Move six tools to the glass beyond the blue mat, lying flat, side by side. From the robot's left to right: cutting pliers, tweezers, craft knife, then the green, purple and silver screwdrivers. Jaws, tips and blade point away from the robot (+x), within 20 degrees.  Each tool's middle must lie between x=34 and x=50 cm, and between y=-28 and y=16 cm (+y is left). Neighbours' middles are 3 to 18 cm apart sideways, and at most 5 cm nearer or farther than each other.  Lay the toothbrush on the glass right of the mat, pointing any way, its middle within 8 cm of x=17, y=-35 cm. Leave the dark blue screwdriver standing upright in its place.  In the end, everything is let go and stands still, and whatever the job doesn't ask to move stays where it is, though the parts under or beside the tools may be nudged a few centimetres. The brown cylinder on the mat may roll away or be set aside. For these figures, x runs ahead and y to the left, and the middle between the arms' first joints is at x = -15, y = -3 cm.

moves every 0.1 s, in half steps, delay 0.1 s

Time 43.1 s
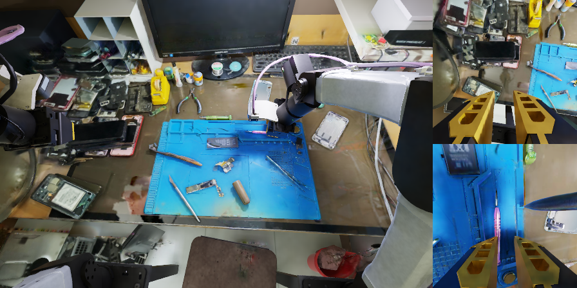C561 R540634338471594520509481598025 L424588303497591542599498513025

R505518480490500497507
R505518478490500497500
R505518478490500497500
R505518478490500497500
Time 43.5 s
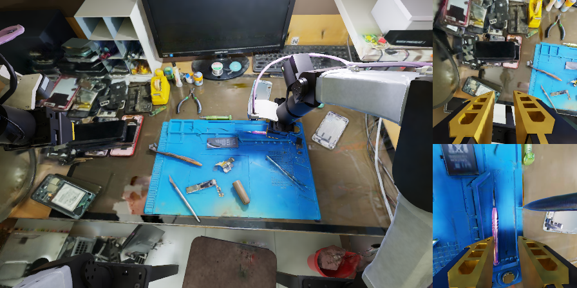C561 R540634338471593521509481598031 L424588303497591542599498513025

R505518478490500497500
R505518478490500497500
R505518478490500497500
R505518478490500497500
R505518480490500499500
R505518480492500500500
R505516482492500500500
R503510490
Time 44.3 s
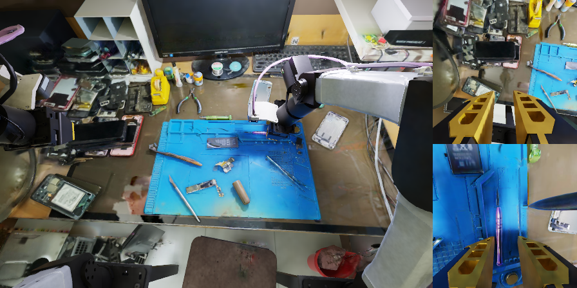C561 R540635337471594518509484598031 L424588303497591542599498513025

R500500500500500500500
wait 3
R500506498
R500512496498500500500
R500514496496500500500
R500518494
R502520494494500500489
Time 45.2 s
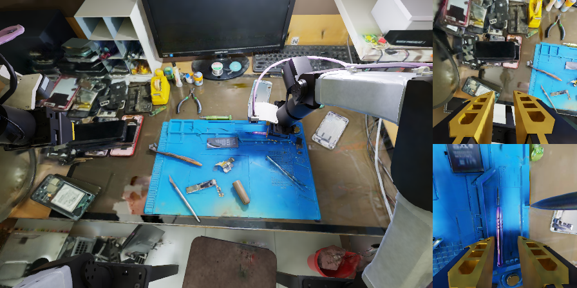C561 R540635337471594518509484598031 L424589303497591542599498513025

R500520494494500500489
R500518494494500500487
R502514494496500500493
R502512494496500500491
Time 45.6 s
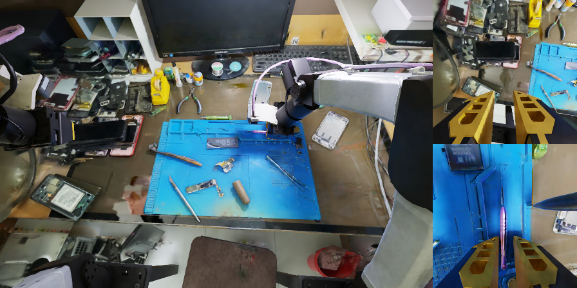C561 R540637336471594516509486599015 L424589303497591542599498513025

R502512498498500498494
R502512500
R502512502
R502512502
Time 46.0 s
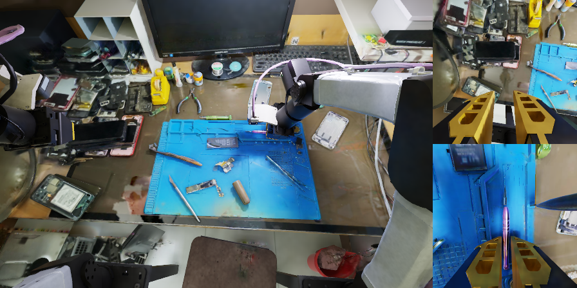C561 R540637336471594515509487599010 L424589303497591542599498513025

R502512502
R502510502500500498491
R502510502500500498491
R502510502500500498492
R502510502
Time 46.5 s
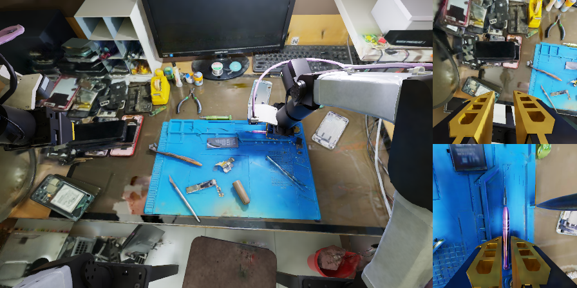C561 R540637335471594515509487599009 L424589303497591542599498513025

R502510502
R502510502
R502510502
R502510502
R502510502
R502510502
R502510502
R502510502
R502510502
R502510502
R502510502
R499460514514500501492
R499410524526500503492
R505398512524498505492
R514386503520494505492
R523392481513494511492
R528408459505494518492
R540406460501510520492
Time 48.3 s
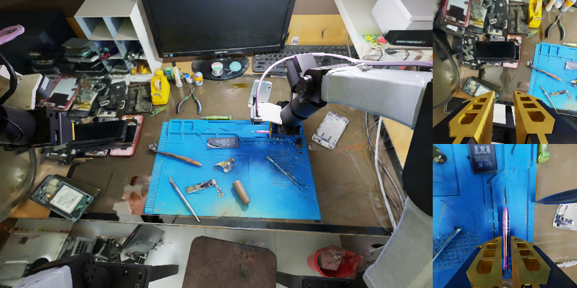C561 R543631330471595512507489599009 L424589303497591542599498513025

R546398468499524520492
R553374513511536511492
R562358547522544503492
R558398575514552499492
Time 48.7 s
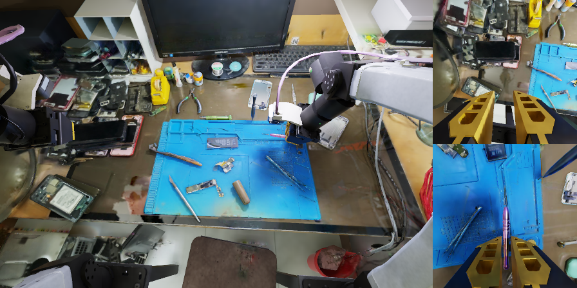C561 R553624326470595509521498598009 L424589303497591542599498513025

R553440591504560496492
R525468593498566498492
R501490590494570500492
R495486588496578502492
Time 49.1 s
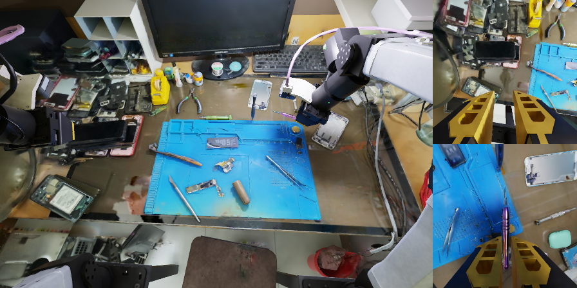C561 R558622338476596512548501588009 L424589303497591542599498513025

R493470596504584500492
R493466602510588501492
R495472600510592501492
R495482594510594501492
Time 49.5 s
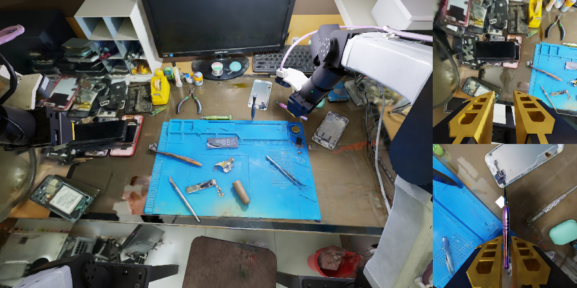C561 R557625350484598516578503563009 L424589303497591542599498513025

R493488590512594501492
R492490584514590499492
R492490580516588499492
R492486582522580501492
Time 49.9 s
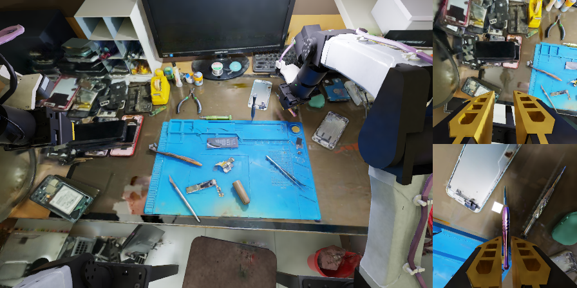C561 R556632360494598517597502526009 L424589303497591542599498513025

R494482582528572501492
R499496556524558501492
R500510534518548499492
R498496542522532499492
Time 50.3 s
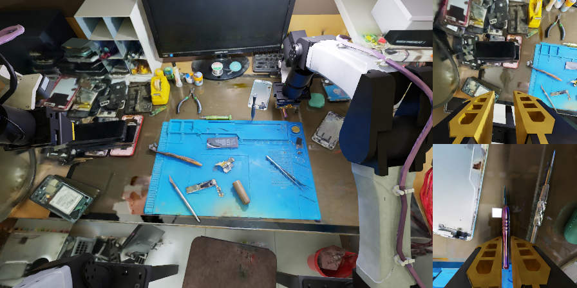C561 R555637364501598519600500497009 L424589303497591542599498513025

R497488550522520499492
R498486546520512501492
R498486542518508501492
R498486538516506501492
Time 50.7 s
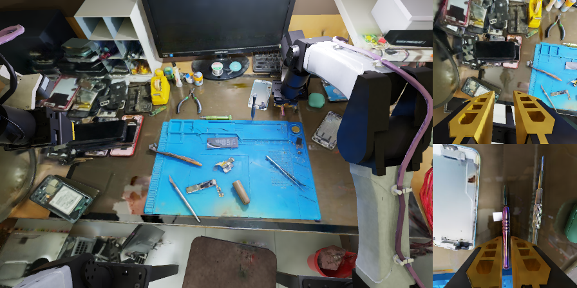C561 R555637366502598522600500490009 L424589303497591542599498513025

R498486536516504501492
R498486534516504501492
R498486532516504501492
R498486532516504501492
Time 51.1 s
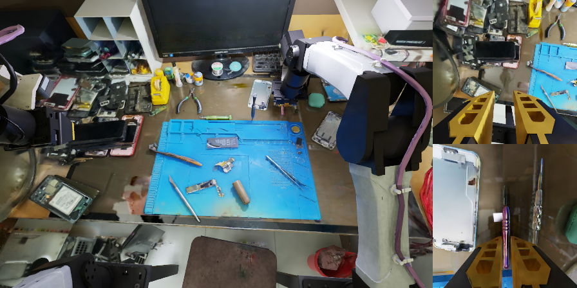C561 R555637366502597522599500489009 L424589303497591542599498513025

R498486532514504501492
R498486532514504501492
R498486532516504501492
R498486532516504499492
R498486532514504499492
R498486532514504499492
R498486532514504501492
R498484532514504501492
R498486530514502501492
R498490530514502501492
R499496528512502499492
R499498528512502499492
R499500526512502501492
R499500526510502501516
R499502526510502501516
R499488528514502501513
